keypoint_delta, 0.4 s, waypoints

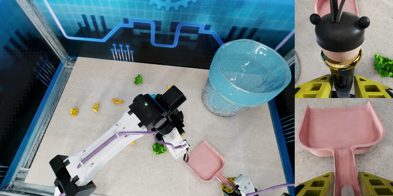R 304 714 -16, -44 63 63, 83 1 56, 25. L 97 583 139, 47 87 -15, -80 34 -49, 23. Camera 763, -1 89 45, 100 1 0

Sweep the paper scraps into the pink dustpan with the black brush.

R461498494507488514464486489 L457497538568435452527451435
